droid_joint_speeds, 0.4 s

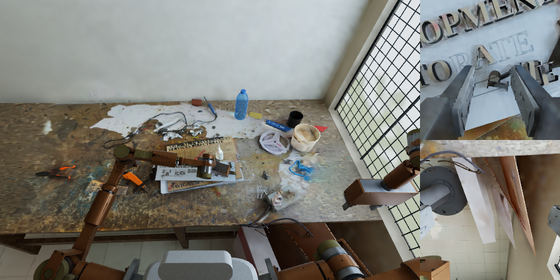R joints 65 5 -9 -115 136 124 64, 196 -532 333, -1 2 -100, -1 -100 -2, 84. L joints -14 90 3 -80 -85 71 -78, 501 -53 49, 30 -13 -94, -34 -94 2, 24. Camera -85 -40 1053, 63 1 -78, 0 -100 -2

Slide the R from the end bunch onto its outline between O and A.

[0.00, 0.00, 0.00, 0.00, 0.00, 0.00, 0.00, 0.00, 0.03, 0.01, -0.08, 0.17, -0.25, 0.03, 0.61, 0.72]
